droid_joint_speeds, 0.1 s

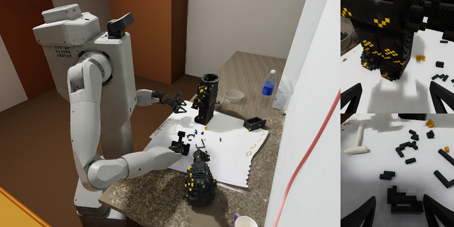R joints -21 -51 61 101 -30 -6 29, 437 -51 36, 19 85 -49, 97 -22 -1, 63. L joints -32 3 4 -126 4 26 -1, 441 253 122, 92 2 -38, 2 -100 -2, 89. Camera 450 -1053 964, -7 82 -56, 100 9 0

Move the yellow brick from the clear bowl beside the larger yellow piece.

[0.17, -0.21, -0.17, 0.42, -0.32, -0.58, -0.58, 0.29, 0.00, 0.00, 0.00, 0.00, 0.00, 0.00, 0.00, 0.01]
